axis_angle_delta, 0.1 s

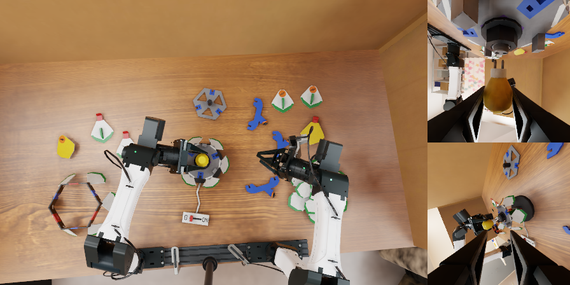R 328 -194 229, 36 80 -48, -37 -34 -86, 36. L 329 -5 212, -15 -89 -43, 99 -15 -2, 40. Camera 271 -28 1115, 12 -2 -99, -4 -100 1

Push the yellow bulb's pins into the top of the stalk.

right position: 0.0 0.0 0.0; rotation: -0.23 -0.97 0.01 0.1; gripper: 3.6
left position: 0.0 0.0 -0.6; rotation: 0.82 -0.26 0.51 1.5; gripper: 0.0
